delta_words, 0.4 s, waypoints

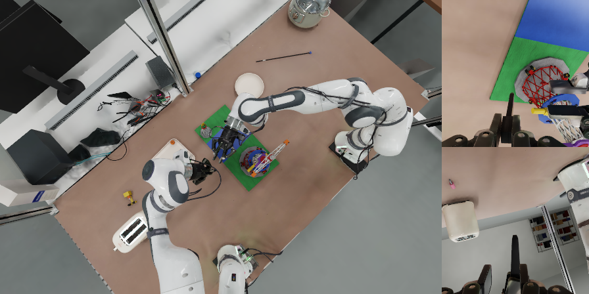R -21 906 61, -42 25 -87, 84 -25 -48, 30. L -54 882 0, 52 85 -1, 42 -24 87, 11. Camera 1181, 0 99 14, 100 0 0

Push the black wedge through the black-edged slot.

R right 19 away 16 ccw 1 tipright 1 close 1 L right 1 up 2 away 1 tipaway 0 close 11
